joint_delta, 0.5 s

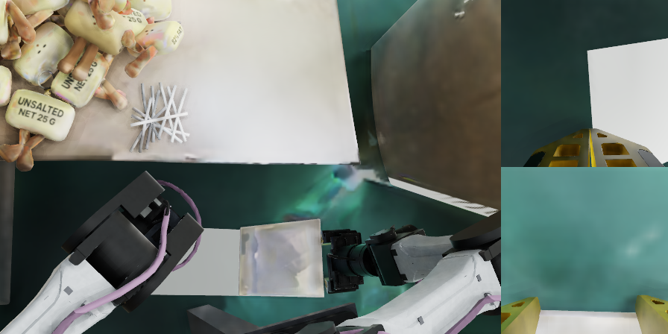R joints -81 198 100 6 0 17, 45 -458 -312, -1 5 -100, -99 14 2, 65. L joints -56 201 97 27 15 -42, 136 -104 -317, -10 -32 -94, -27 -90 33, 0. Camera 149 -26 710, 11 -29 -95, -21 -94 26

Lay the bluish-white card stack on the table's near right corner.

R444500516407376431501 L498510504509498501500
